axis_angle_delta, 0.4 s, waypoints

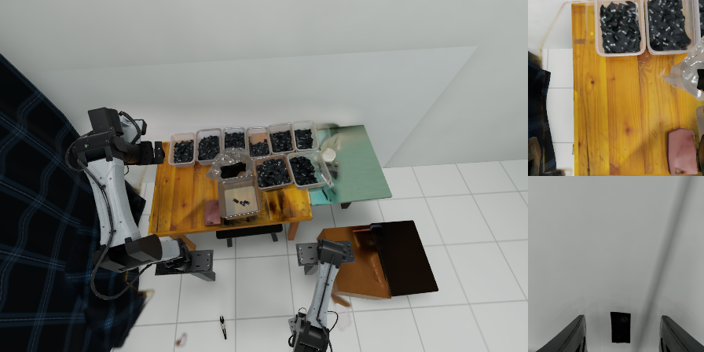R -250 -181 20, -10 0 -100, -20 98 2, 46. L 275 316 799, 51 3 -86, 2 -100 -3, 98. Camera -178 -47 1428, 49 -1 -87, -6 -100 -2

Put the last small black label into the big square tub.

right position: 0.4 -0.2 -0.7; rotation: -0.76 0.06 -0.64 0.8; gripper: 4.1
left position: 0.0 0.0 0.0
